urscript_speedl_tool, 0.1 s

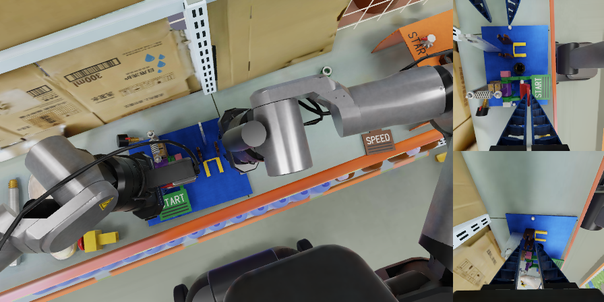R -7 753 153, -28 95 12, 29 20 -94, 28. L -134 750 64, 28 96 7, 30 -2 -95, 6. Camera 846, 0 98 19, 100 0 0

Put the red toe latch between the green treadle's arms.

speedl(in_tool([0.000, 0.000, 0.000, 0.00, 0.00, 0.00]), a=5) # right
rq_move(185) # right
speedl(in_tool([-0.012, -0.003, 0.011, 0.00, 0.03, -0.02]), a=5) # left
rq_move(255) # left
